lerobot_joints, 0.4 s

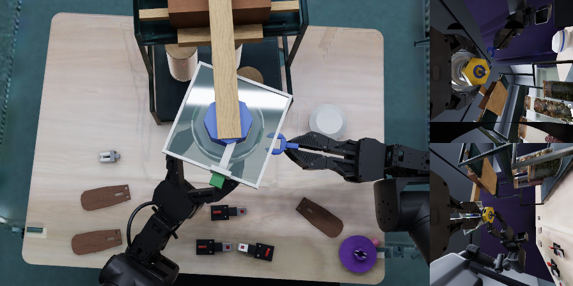R joints -13 -31 40 -59 123 41 -78, 360 -80 252, 6 95 31, -100 7 -1, 9. L joints 14 19 -30 -82 -167 60 9, 363 50 278, 70 -53 48, 61 79 -1, 84. Camera 167 53 1206, 20 1 -98, 6 -100 0
{"right_j1.pos": -13.2, "right_j2.pos": -30.8, "right_j3.pos": 39.8, "right_j4.pos": -59.3, "right_j5.pos": 122.9, "right_j6.pos": 41.0, "right_j7.pos": -78.3, "right_grip.pos": 9, "left_j1.pos": 14.4, "left_j2.pos": 19.4, "left_j3.pos": -29.5, "left_j4.pos": -81.9, "left_j5.pos": -167.2, "left_j6.pos": 59.7, "left_j7.pos": 9.2, "left_grip.pos": 78}

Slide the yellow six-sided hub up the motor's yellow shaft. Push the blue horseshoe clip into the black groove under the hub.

{"right_j1.pos": -13.2, "right_j2.pos": -30.8, "right_j3.pos": 39.8, "right_j4.pos": -59.3, "right_j5.pos": 122.9, "right_j6.pos": 41.0, "right_j7.pos": -78.3, "right_grip.pos": 0, "left_j1.pos": 15.4, "left_j2.pos": 18.1, "left_j3.pos": -28.5, "left_j4.pos": -83.4, "left_j5.pos": -169.8, "left_j6.pos": 59.6, "left_j7.pos": 7.1, "left_grip.pos": 64}
